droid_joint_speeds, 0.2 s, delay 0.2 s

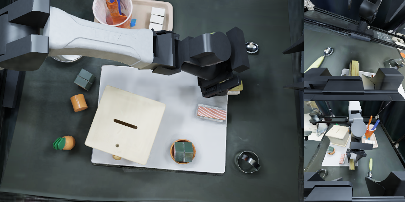R joints -26 36 41 -48 -18 -16, 38 -274 178, -1 76 -65, 100 1 0, 74. L joints 8 142 109 -5 8 -11, 26 -165 38, -7 -80 -60, -96 -10 24, 53. Camera -118 4 705, 13 2 -99, 7 -100 -1

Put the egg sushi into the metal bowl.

[0.00, 0.00, 0.00, 0.00, 0.00, 0.00, 0.00, -0.01, 0.15, 0.18, -0.03, -0.02, -0.02, 0.25]
